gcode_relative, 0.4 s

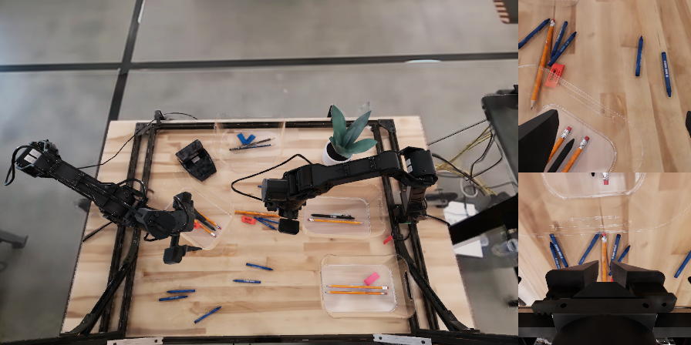R 2 -60 88, 3 20 -98, -99 12 0, 16. L -94 185 177, -6 -68 -73, -100 5 3, 79. Camera -307 7 1033, 42 1 -91, -1 -100 -2

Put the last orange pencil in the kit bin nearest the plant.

T1 G91 G1 X5.0 Y20.5 Z-42.3 A-9.7 B1.5 C-0.5 S16.4
T2 G91 G1 X0.0 Y0.0 Z0.0 A0.0 B0.0 C0.0 S79.4
